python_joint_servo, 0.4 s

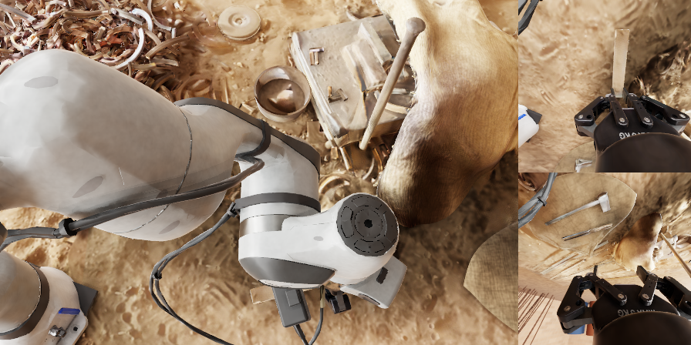R joints -3 -62 -7 -160 -3 127 -6, 356 -439 394, 50 0 -87, -1 100 -1, 88. L joints -56 12 -9 -139 8 150 -16, 203 -63 64, 3 2 -100, 82 57 4, 23. Camera 3 0 907, 38 11 -92, 33 -94 2
right.servo_j([-0.060, -1.087, -0.116, -2.793, -0.050, 2.218, -0.106])
right.gripper.move(0.088)
left.servo_j([-0.984, 0.207, -0.165, -2.428, 0.133, 2.621, -0.284])
left.gripper.move(0.023)

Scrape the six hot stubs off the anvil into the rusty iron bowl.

left.servo_j([-0.997, 0.136, -0.079, -2.396, 0.120, 2.401, -0.834])
left.gripper.move(0.000)
